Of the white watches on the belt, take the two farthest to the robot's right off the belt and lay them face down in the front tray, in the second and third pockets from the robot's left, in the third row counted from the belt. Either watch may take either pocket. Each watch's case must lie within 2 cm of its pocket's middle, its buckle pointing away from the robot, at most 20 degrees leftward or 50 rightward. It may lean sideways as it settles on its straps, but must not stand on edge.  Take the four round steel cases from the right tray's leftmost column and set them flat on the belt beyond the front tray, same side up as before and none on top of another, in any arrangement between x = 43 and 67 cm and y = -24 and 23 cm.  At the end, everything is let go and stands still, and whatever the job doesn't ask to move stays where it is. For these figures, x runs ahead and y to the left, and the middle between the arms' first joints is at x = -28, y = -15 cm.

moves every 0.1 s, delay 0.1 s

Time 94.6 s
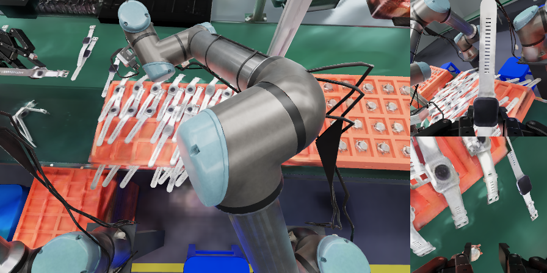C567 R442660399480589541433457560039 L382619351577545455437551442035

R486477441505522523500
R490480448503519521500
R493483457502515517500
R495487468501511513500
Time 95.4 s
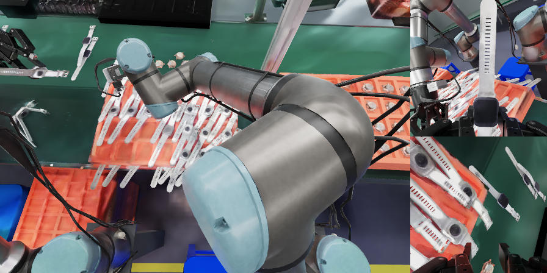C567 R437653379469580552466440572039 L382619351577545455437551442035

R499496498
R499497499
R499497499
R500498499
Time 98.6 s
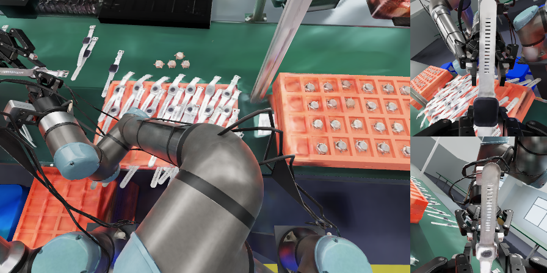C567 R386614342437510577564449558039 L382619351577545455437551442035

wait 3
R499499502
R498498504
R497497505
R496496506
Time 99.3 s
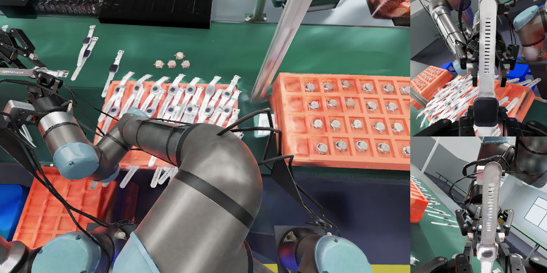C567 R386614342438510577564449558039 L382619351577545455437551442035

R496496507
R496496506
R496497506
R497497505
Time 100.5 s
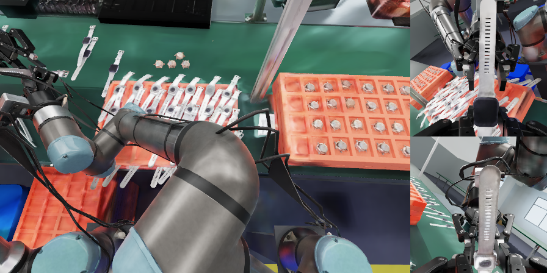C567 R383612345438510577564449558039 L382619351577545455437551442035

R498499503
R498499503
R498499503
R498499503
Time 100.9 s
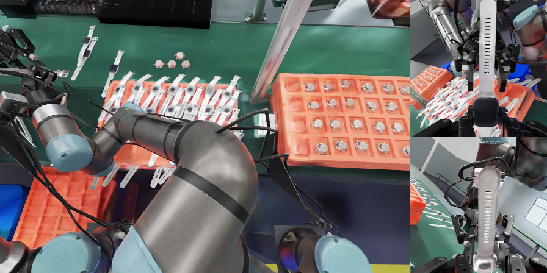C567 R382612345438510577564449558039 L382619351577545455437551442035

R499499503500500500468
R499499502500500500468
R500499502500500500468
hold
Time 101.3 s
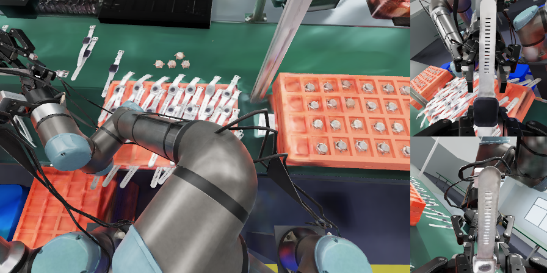C567 R382611346437510577564449558032 L382619351577545455437551442035

R500500501500500500483
R500500501500500500488
R500500501500500500488
R500500501500500500488 L499500500500501500529
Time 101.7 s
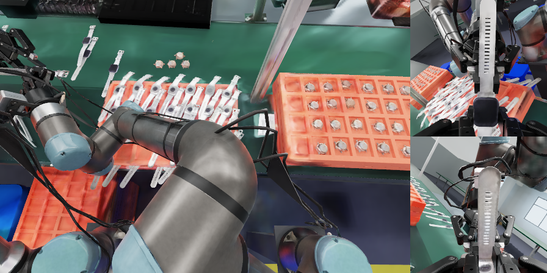C567 R382611346437510577564449558020 L382619351577545455437551442035

L499500500500501500529
L499500500500501500529
L499500500500500500529
L500500501500500500521
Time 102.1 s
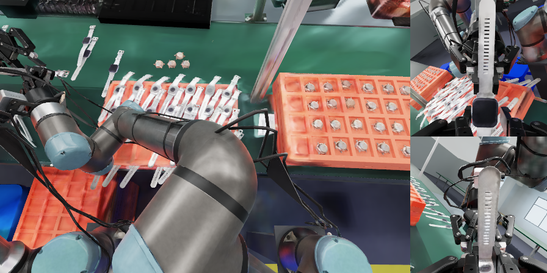C567 R382611346437510577564449558020 L382619351577545455436551442050

L500500501500500500507
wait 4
R501501499501500498490
R502506500501500493490
R504513500501500486490
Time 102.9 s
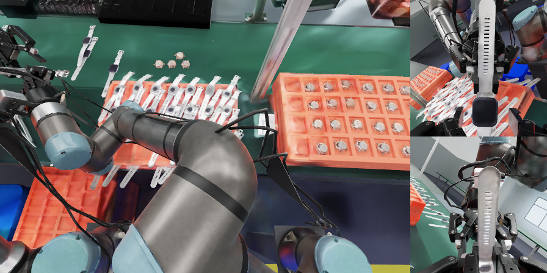C567 R382611346438510577563449558020 L382619351577545455436551442064

R508522501502500477490
R513529500502499468490
R519538498502498459490
R526547496502496450490
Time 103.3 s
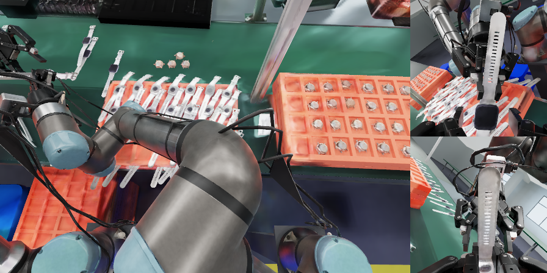C567 R384617346440520578553438557020 L382619351577545455436551442064

R535554492502493443490
R544559487502489438490
R554563481500485434490
R563564475499481431490
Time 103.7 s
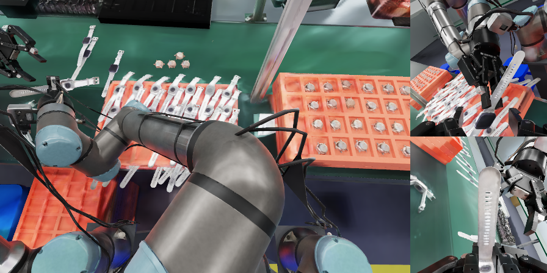C567 R391630345451543576518420557020 L382619351577545455436551442064

R572563470497478430490
R580560465494475430490
R586555461492473432490
R589549458490471435490
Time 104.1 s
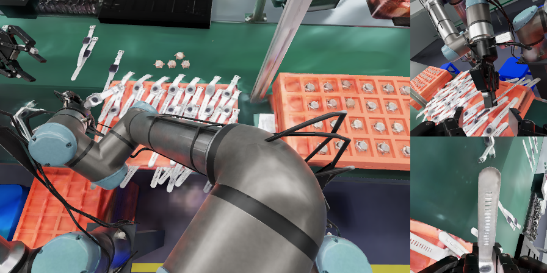C567 R407646339472568568461427556020 L382619351577545455436551442064

R589542457488471439490
R586534458487471444490
R580527460486473451490
R570520464487476458490
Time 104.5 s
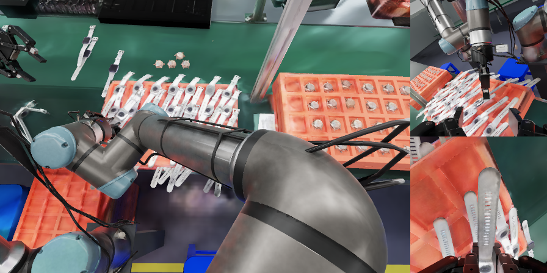C567 R428657329496582558419464546020 L382619351577545455436551442064

R558514470489481467490
R543509478491486476490
R528505486494491485490
R516502492497495492490
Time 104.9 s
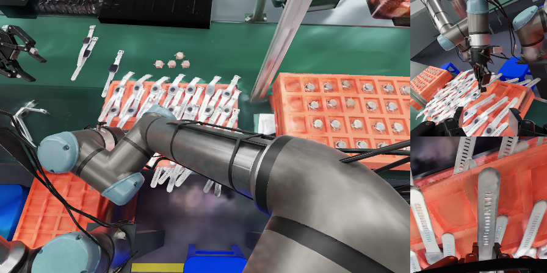C567 R443662322513585550406494533020 L382619351577545455436551442064

R508500496498497496490
R504499498
R502498499
R501498500
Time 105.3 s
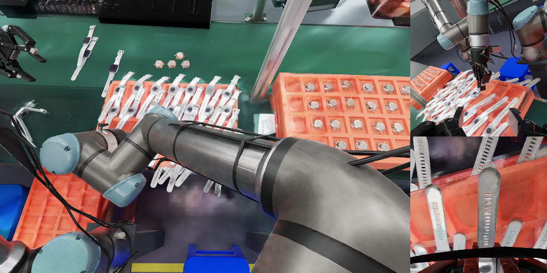C567 R446662320515586549405500530020 L382619351577545455436551442064

R501498500
hold
hold
hold
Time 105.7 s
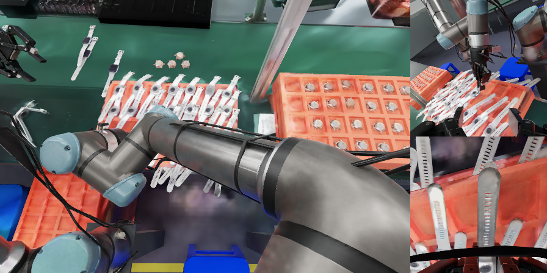C567 R446662320515586549404500529020 L382619351577545455436551442064

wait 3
R500504501
R500508501500501500490
R500512502
R501516502
R501516502
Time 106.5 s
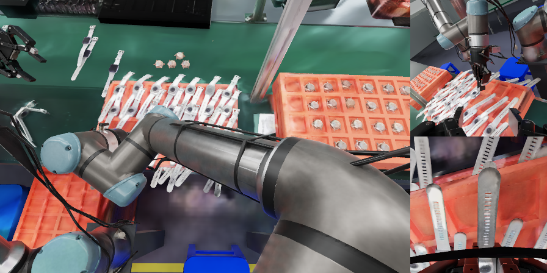C567 R446663320515586549405500530020 L382619351577545455436551442064

R501516502500501500490
R501514501
R501512501
R501509501
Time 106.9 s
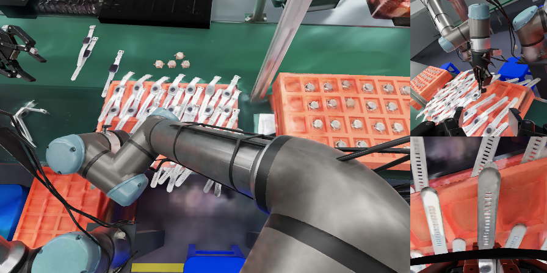C567 R446666321516586549405500531020 L382619351577545455436551442064

R501507501
R501505501500501499514
R500504500500501499514
R500502500500501499514
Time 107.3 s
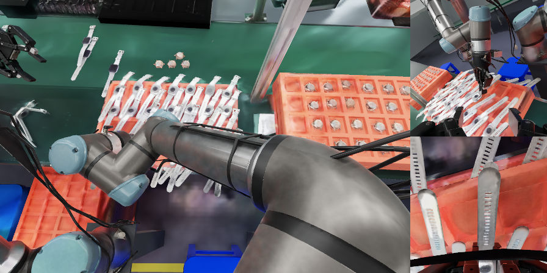C567 R446668321516586549405500531020 L382619351577545455436551442064

R500501500500500500514
R500496500500500500505
R500490500
R500485500
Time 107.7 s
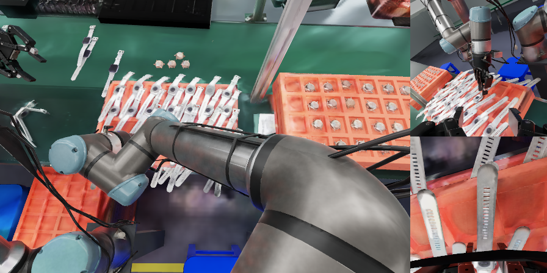C567 R447668321517586548405500532034 L382619351577545455436551442064

R499480500
R499477500
R499477500
R499476500500500500508
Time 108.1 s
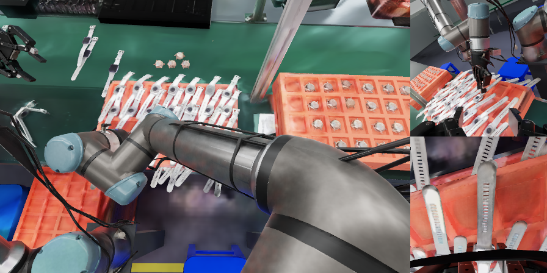C567 R447664321517586548405501532034 L382619351577545455436551442064

R500476500500500500508
R500481500500500500508
R500486500501500500508
R500491500
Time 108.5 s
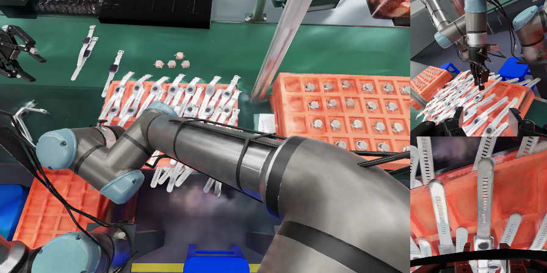C567 R447660321517586548405501532041 L382619351577545455436551442064

R499495499
R499496499
R499497499
R500497500
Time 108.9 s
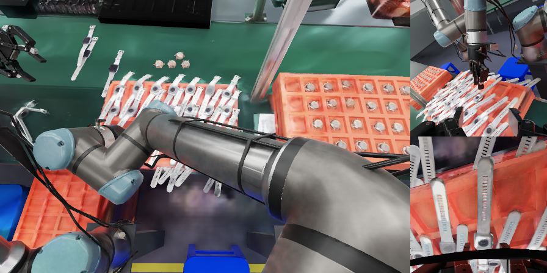C567 R446658321517586549405501532042 L382619351577545455436551442064

hold
hold
hold
hold
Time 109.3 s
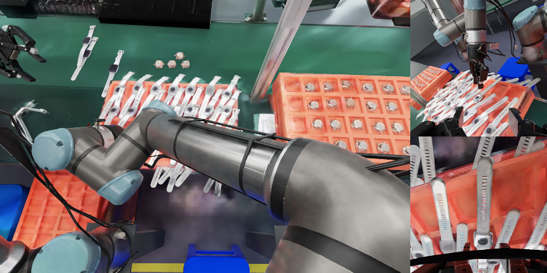C567 R446657321517585549405500532042 L382619351577545455436551442064

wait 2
L500501500
L500507502501502502500
L501515505503504504500
L502526510506506506500
L503537515509508508500
L504546520512511511500
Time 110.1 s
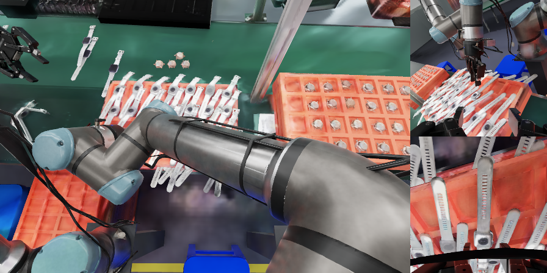C567 R447657321517585549405500532042 L382623352575548454433551445064

L505555525514513513500
L506562531517514516500
L507567537519515517500
L508570542521516519500
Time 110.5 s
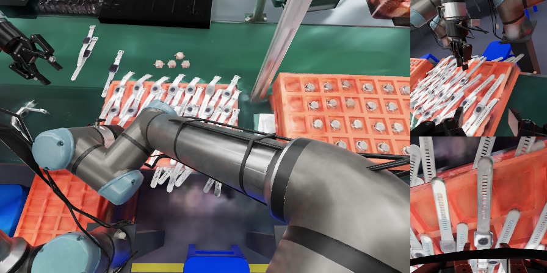C567 R446657321517586549405500532042 L383635358564561453423549458064

L509571548523516520500
L510569552524516521500
L512567556526516521500
L514562559527515521500
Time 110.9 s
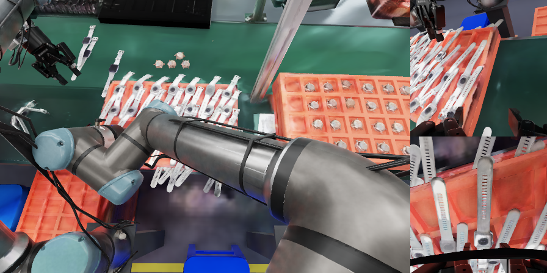C567 R447658321517586549405500532042 L385652369546578459411541478064

L517556561528514521500
L519549562528512520500
L521542561528511519500
L522535558528510518500
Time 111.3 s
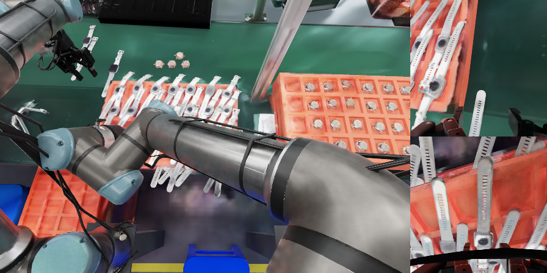C567 R447658321517586549405500532042 L388666384527593474404527497064

L523528555527508516500
L523521550525507514500
L523515544523506513500
L521510538521505511500
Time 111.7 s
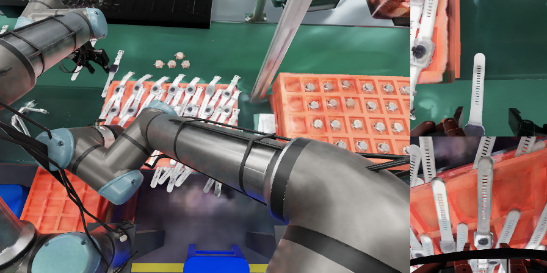C567 R447658321517586549405500532042 L393674397512599494401512509064

L519506531518504509500
L516503524514503507500
L512502517510502504500
L508501510506501503500
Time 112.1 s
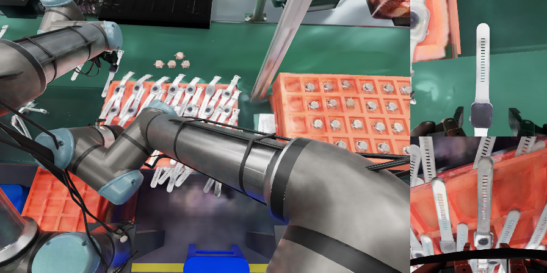C567 R447658321517586549405500532042 L398676406504600509401502514064

L504501506504500501500
L502501503
hold
hold
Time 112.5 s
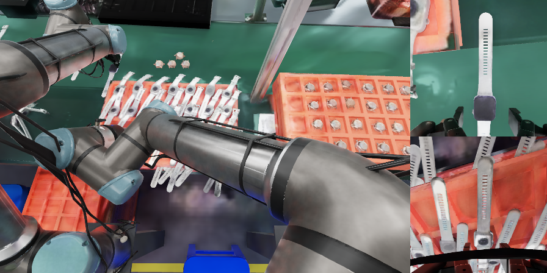C567 R447658321517586549405500532042 L399676408502599513401500514064

hold
hold
hold
hold
